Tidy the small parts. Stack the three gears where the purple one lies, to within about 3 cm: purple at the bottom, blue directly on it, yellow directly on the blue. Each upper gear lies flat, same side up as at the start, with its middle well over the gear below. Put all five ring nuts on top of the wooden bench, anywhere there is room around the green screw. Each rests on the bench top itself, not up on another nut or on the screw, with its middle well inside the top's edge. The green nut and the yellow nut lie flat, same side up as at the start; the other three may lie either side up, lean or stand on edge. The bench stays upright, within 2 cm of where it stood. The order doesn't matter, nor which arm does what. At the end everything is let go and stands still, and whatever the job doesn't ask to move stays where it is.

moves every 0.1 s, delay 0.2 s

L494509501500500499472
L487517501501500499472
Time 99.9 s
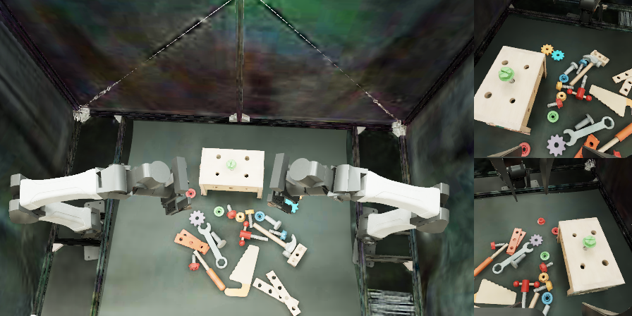C568 R525774333426565516520499598074 L466782333575565511517498401074

L476531502501501503485
L469543503500502508506
L476540503500502509500
L476540502500504510500
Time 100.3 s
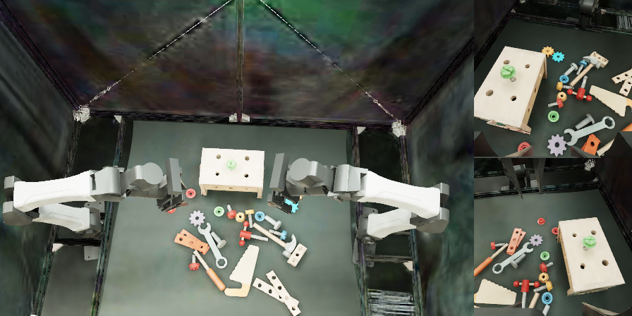C568 R525774333426565516520499598074 L461786333576563512517499401047

L474541501500505511500
L470544502499505512500
L468546502499505513500
L467548502499505514500
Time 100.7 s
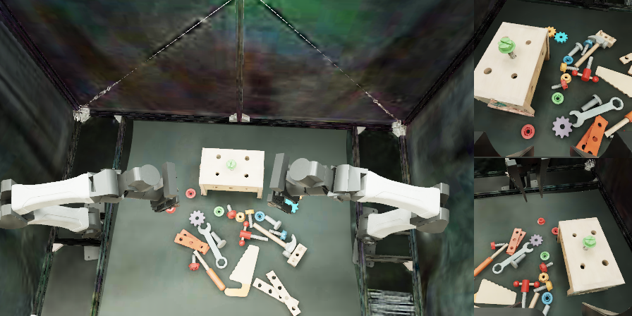C568 R525774333425565516520499598074 L454796335571569511515500401044

L467548501499506514500
L470547501499505513500
L474542501500505511500
L478537501500504509500
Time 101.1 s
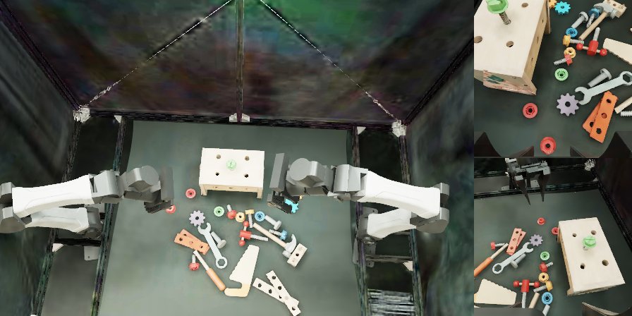C568 R525774333425565516520499598074 L445808336563577509511502401044

L483531501500504507500
L487524500499503506500
L489522499499503505500
L491522499499502505500
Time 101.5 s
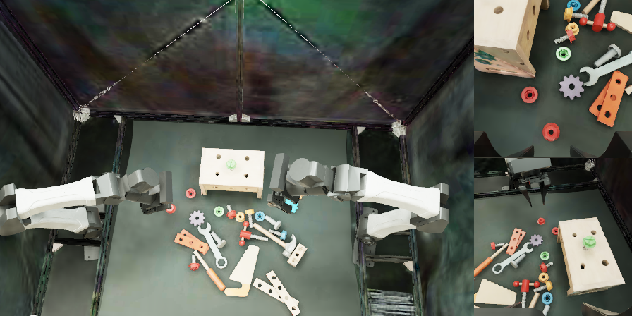C568 R525774333425565516520499598074 L441815337559581508509503400044

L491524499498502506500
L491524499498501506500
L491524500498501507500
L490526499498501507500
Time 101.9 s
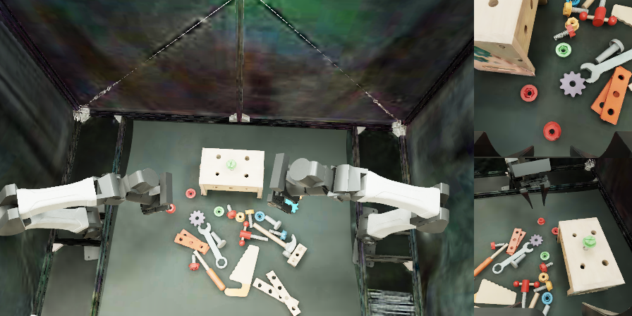C568 R525774333425565516520499598074 L441817337559580508507504400044

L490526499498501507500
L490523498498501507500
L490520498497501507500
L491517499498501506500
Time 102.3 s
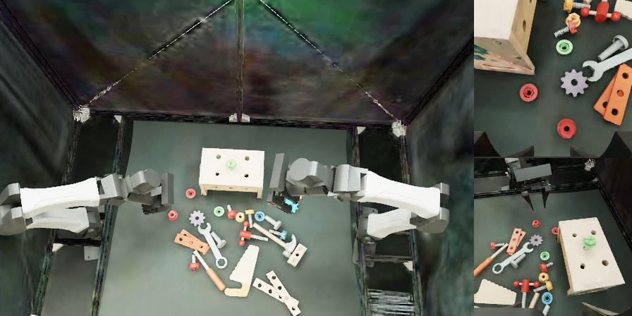C568 R525774333425565516520499598074 L441820338558581507507504400044

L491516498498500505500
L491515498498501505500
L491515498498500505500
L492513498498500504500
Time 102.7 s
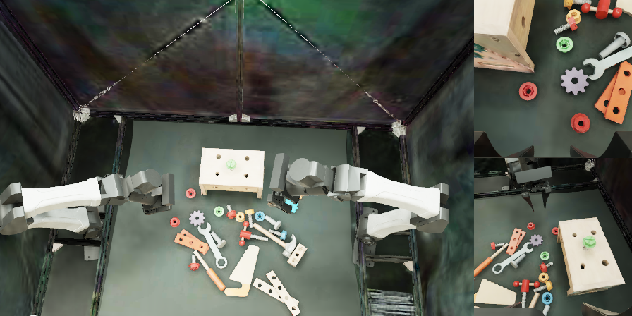C568 R525774333425565516520499598074 L441821338557582507506504400044

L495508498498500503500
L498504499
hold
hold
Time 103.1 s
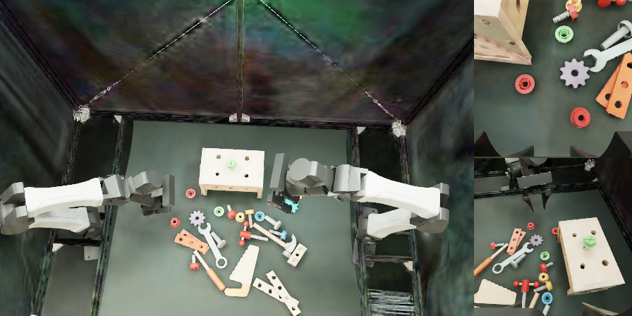C568 R525774333425565516520499598074 L439824337554584506506503400044

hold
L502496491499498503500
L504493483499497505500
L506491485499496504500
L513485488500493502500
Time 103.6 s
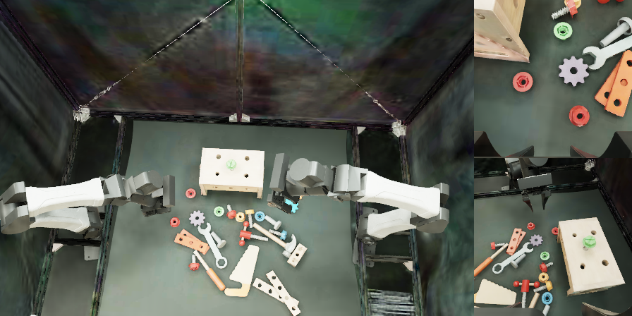C568 R525774333425565516520499598074 L437826334549587502505500400044

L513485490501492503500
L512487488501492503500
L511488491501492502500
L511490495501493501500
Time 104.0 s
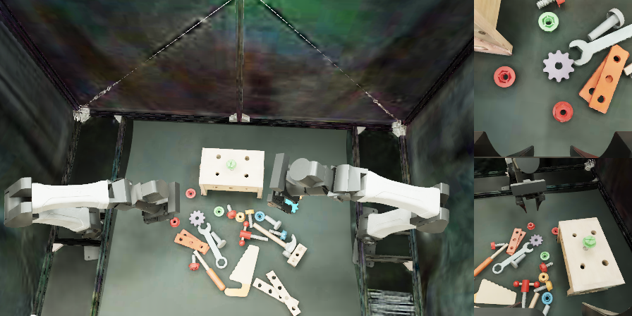C568 R525774333425565516520499598074 L438824329543590502508498400044

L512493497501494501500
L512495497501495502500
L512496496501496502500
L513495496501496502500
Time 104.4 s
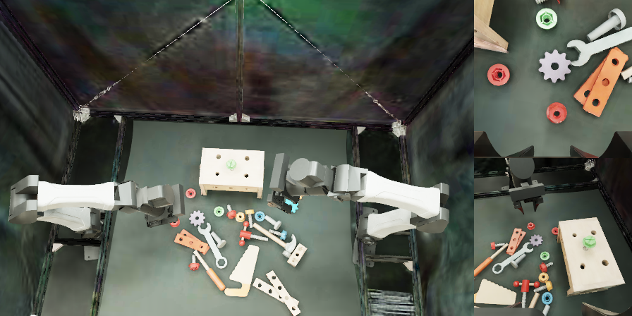C568 R525774333425565516520499598074 L439825327538593503513497401044

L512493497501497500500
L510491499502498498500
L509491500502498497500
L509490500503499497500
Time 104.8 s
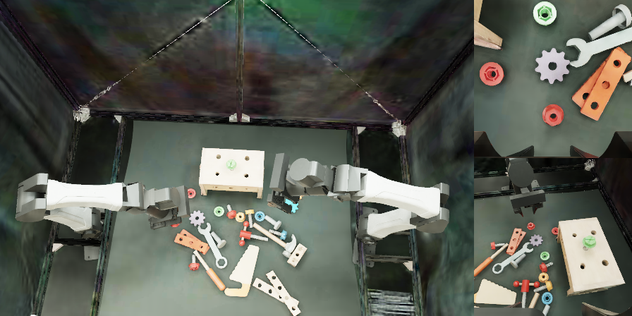C568 R525774333425565516520499598074 L440826326534594502515497401044

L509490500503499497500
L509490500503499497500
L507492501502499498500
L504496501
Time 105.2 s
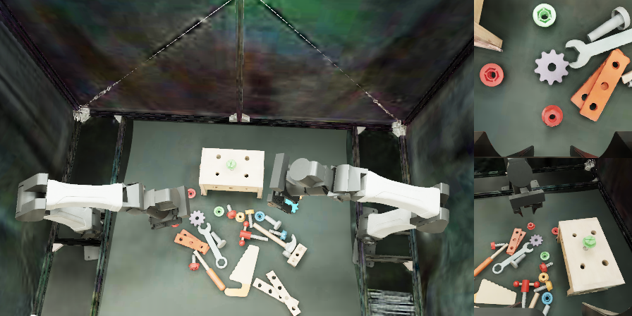C568 R525774333425565516520499598074 L442825325535593503515497401044

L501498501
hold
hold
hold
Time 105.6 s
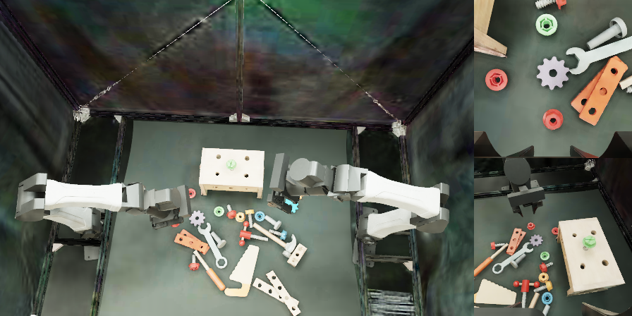C568 R525774333425565516520499598074 L443823326536593505516499401044

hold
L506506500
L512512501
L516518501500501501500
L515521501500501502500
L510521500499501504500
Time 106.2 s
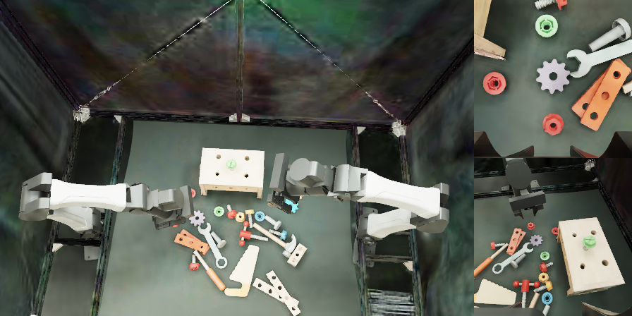C568 R525774333425565516520499598074 L445827326535594505516499401044

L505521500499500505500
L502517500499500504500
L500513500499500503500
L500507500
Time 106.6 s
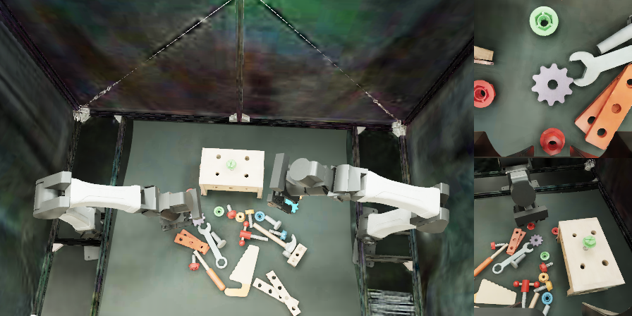C568 R525774333425565516520499598074 L447834326529596504516499401044

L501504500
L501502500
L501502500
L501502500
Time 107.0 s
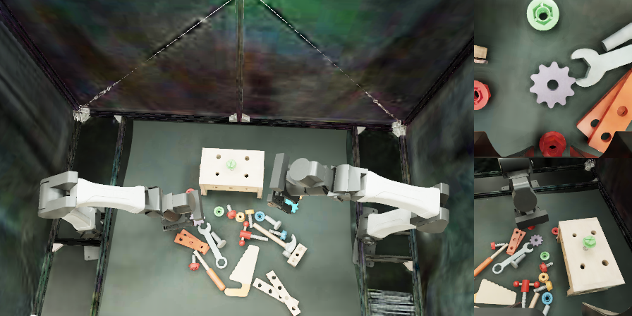C568 R525774333425565516520499598074 L447835326527596504516499401044

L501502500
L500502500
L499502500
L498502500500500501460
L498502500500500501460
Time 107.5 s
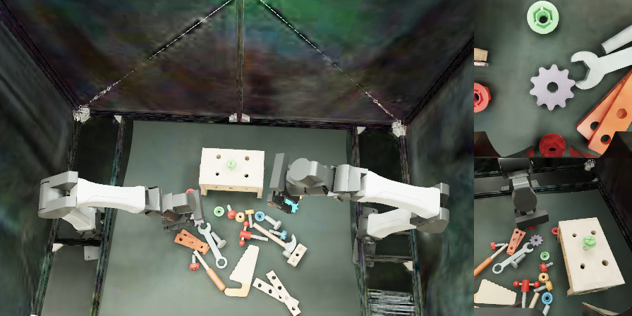C568 R525774333425565516520499598074 L448835326528596504516499401044

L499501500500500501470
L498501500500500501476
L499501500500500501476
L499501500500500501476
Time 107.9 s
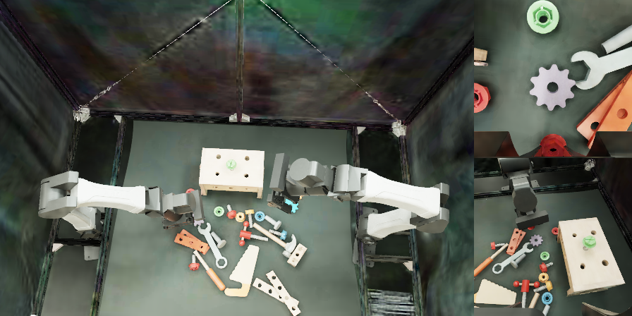C568 R525774333425565516520499598074 L448836326528596504516499401025

L502491500500500496490
L506481500501500492490
L509465501502501485490
L512451501502500479490
L509460501502500483490
L504478500501500491490
L500492500500500497490
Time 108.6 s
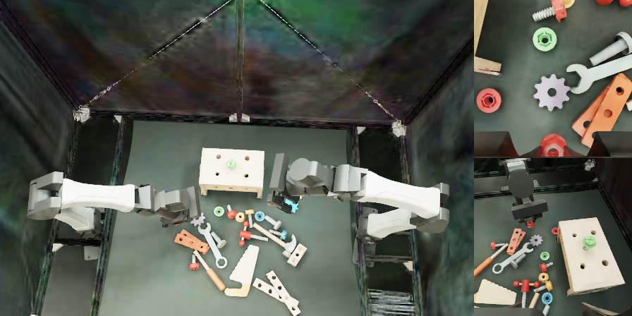C568 R525774333425565516520499598074 L451825327543590505516498401025

L500494500
L500494500
L500494500
L500494500
L500495500
L500496500
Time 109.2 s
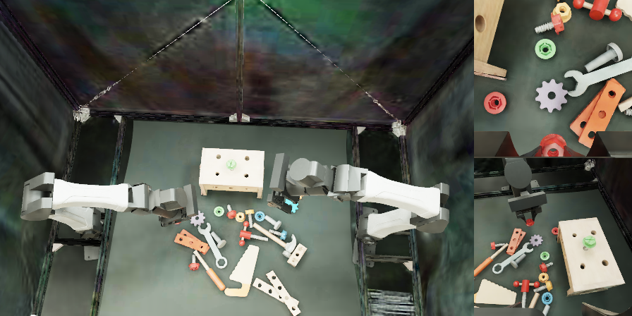C568 R525774333425565516520499598074 L451824327544589506516498401025

hold
hold
hold
hold
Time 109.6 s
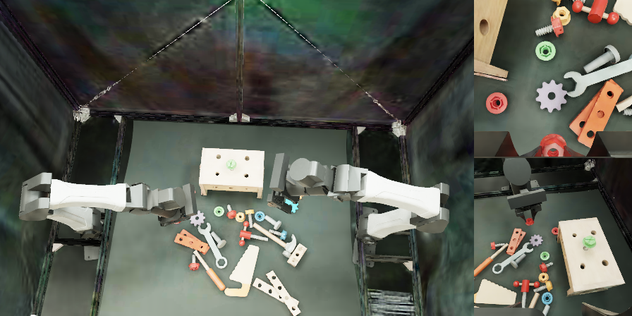C568 R525774333425565516520499598074 L451823327545589506516498401025

L502490503
L505480506
L516467513501501499490
L526460521501501498490
L533461529500501502490
L534467533499501507490
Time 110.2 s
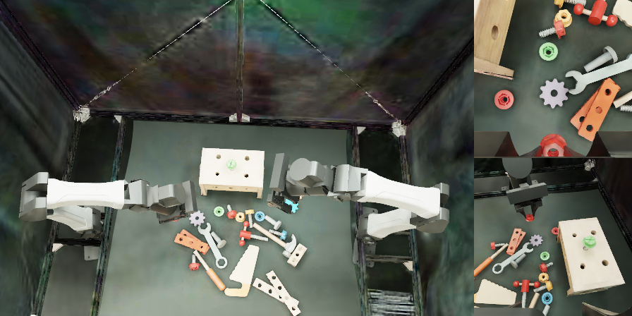C568 R525774333425565516520499598074 L453814330544589507517499401025

L537472538499502508490
L540474540499502508490
L538481539499503507490
L535489535499503505490
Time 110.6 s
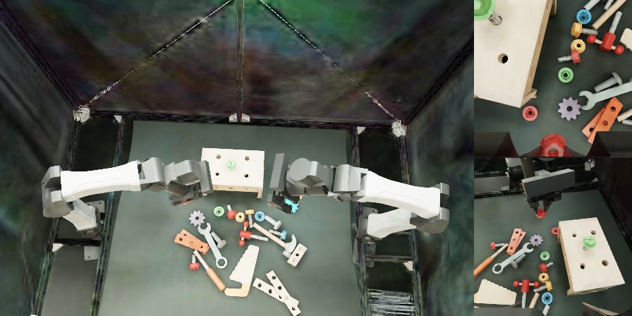C568 R525774333425565516520499598074 L462801341535594507518500402025

L527497528498503504490
L523503524498502504490
L520507522498502503490
L518510520499502503490
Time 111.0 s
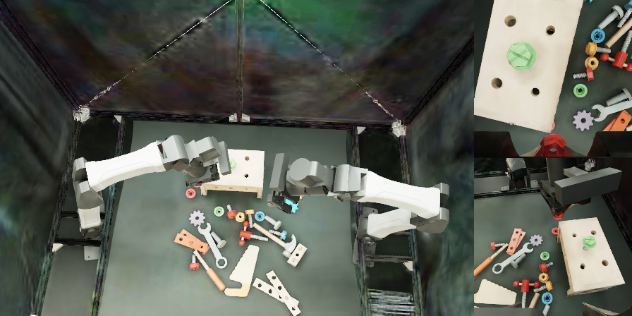C568 R525774333425565516520499598074 L471795351530595506517501402025

L512511514498501503490
L510514511
L508516509
L507518509
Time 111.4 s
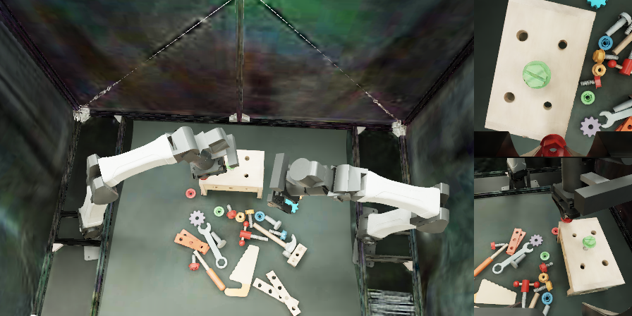C568 R525774333425565516520499598074 L475796355529596506517501401025

L507517508
L507519506
L505521504
L504524503498501502490
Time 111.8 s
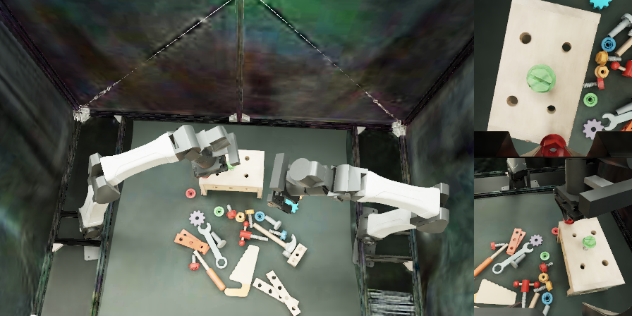C568 R525774333425565516520499598074 L476797357530595506517501401025

L501526502498501504490
L499521502498500504490
L500515502498500503490
L501514502
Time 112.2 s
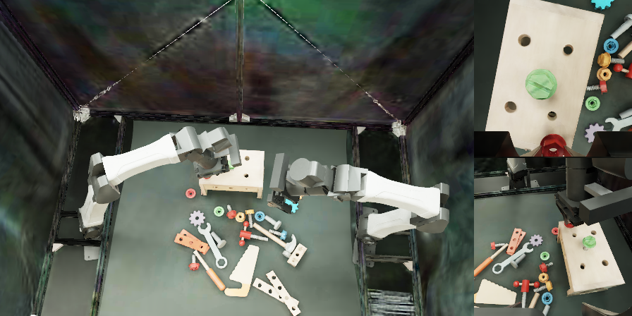C568 R525774333425565516520499598074 L476800357529595506516501401025

L501513502
L501513502
L501513502
L501513502498500502521
L500512502498500502521
L499509501498500502520
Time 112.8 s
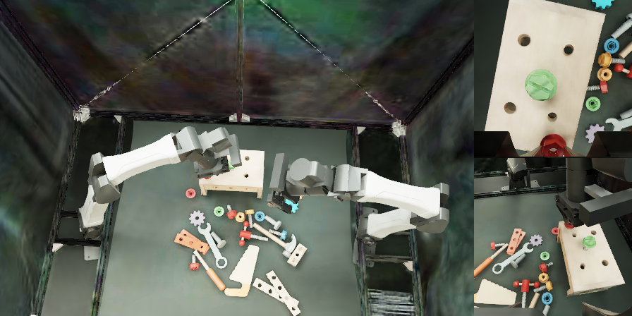C568 R525774333425565516520499598074 L477801358529595506516501401025

L500504500
hold
hold
hold
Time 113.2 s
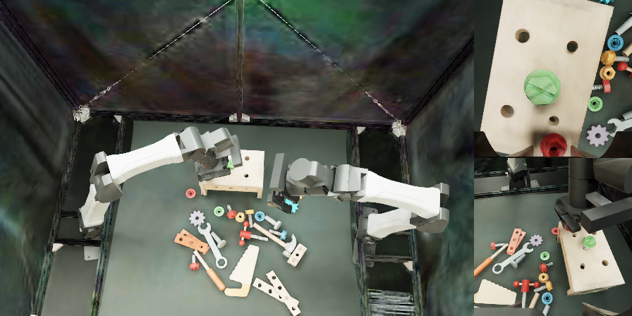C568 R525774333425565516520499598074 L477803358527596504516499401045

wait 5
L499491500501500498500
L498483499502500495500
L497472499504500493500
L495462498505500490500
L491461497505500489500
L488464495504500490500
L481479492503500490500
L476493490503500490500
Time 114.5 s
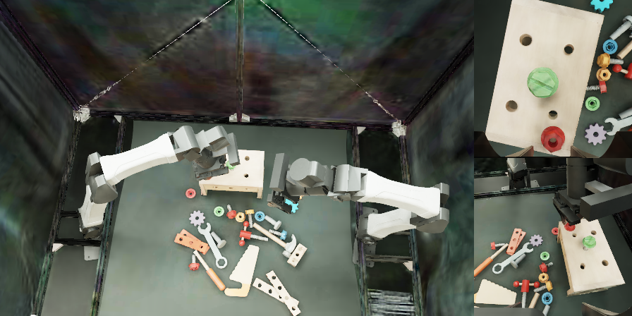C568 R525774333425565516520499598074 L475797357534594506516501401045

L469505487502500489509
L467511486503500486509
L473507488502501488505
L475511489502501488500
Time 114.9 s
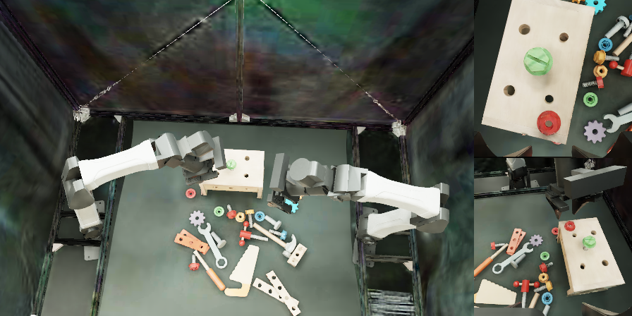C568 R525774333425565516520499598074 L468802354545589509516502401056

L480516491502501485500
L476522489502501486500
L478522489501501488500
L484518491501501490500
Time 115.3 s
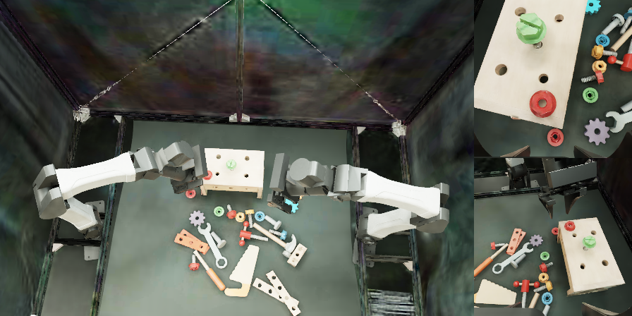C568 R525774333425565516520499598074 L461810352557582511516502401054

L489514494501500491500
L491510495501500492500
L493504496501500494500
L496502497501500495500
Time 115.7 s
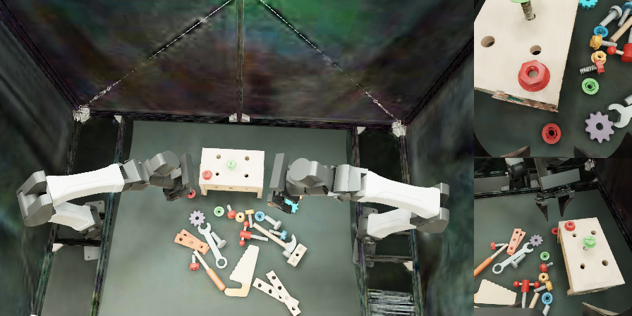C568 R525774333425565516520499598074 L457818350564576511516502401054

L500500499501500494500
L499501500501500495500
L498501499501500496500
L499501499501500496500
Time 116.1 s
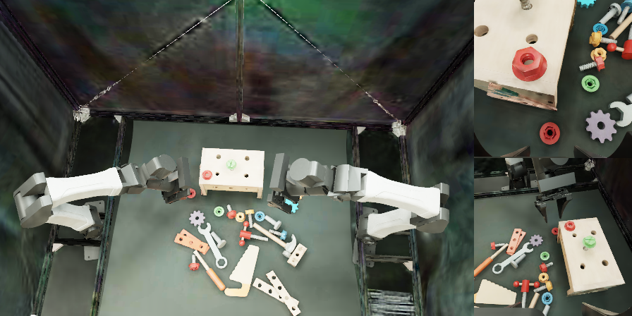C568 R525774333425565516521499598074 L457822349566574511516501401054

L499501499501500496500
L499500499501500496500
L499498500501500497500
L499495500
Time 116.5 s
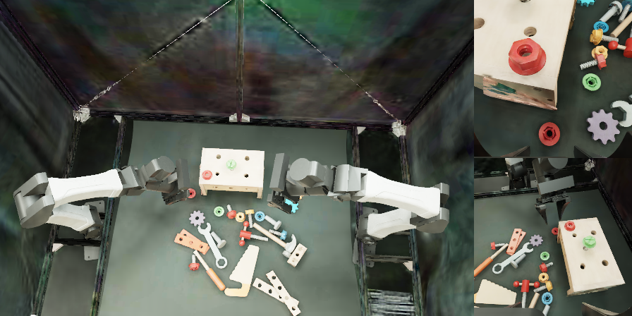C568 R525774333425565516520499598074 L456824349568573511515501401054

L500493500501500497500
L500493500
L500493500
L500494501
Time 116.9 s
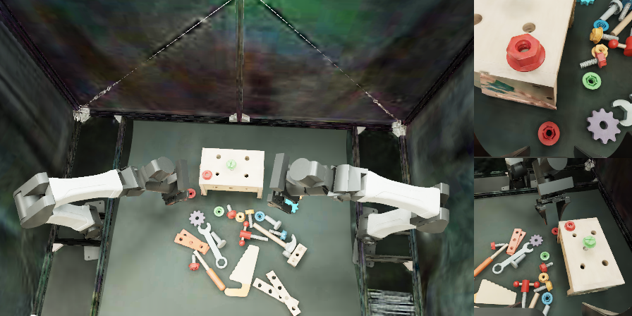C568 R525774333425565516521499598074 L456824349568573511515501401054

L500496500
L499498500
hold
hold
